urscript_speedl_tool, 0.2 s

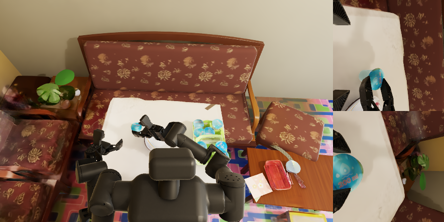R -187 1157 633, -69 57 44, 54 0 84, 64. L -303 1082 528, 26 58 77, 95 -3 -31, 108. Camera 1232, 0 84 55, 100 0 0

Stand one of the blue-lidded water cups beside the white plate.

speedl(in_tool([0.009, -0.003, -0.002, 0.01, 0.02, 0.01]), a=5) # right
rq_move(89) # right
speedl(in_tool([0.000, 0.000, 0.000, 0.00, 0.00, 0.00]), a=5) # left
rq_move(0) # left
